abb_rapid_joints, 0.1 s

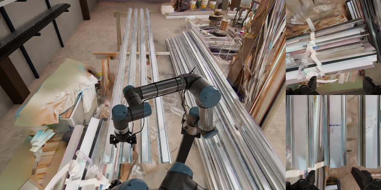R joints 128 -71 72 -91 -90 -69, 414 112 1054, 0 0 -100, -96 -29 0, 88. L joints 72 -127 112 -103 -82 -15, 369 434 1175, 48 -1 -88, 2 100 -1, 88. Camera 167 571 1920, 21 -72 -67, -96 -29 1
T_ROB_R: MoveAbsJ [128.0,-70.9,71.7,-90.6,-90.1,-69.0], vmax, fine, tool0;
T_ROB_R: g_MoveTo 87.6;
T_ROB_L: MoveAbsJ [71.8,-127.2,112.2,-102.6,-82.5,-15.5], vmax, fine, tool0;
T_ROB_L: g_MoveTo 87.6;

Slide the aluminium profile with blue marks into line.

T_ROB_R: MoveAbsJ [128.0,-70.8,72.0,-90.8,-90.1,-69.0], vmax, fine, tool0;
T_ROB_R: g_MoveTo 87.5;
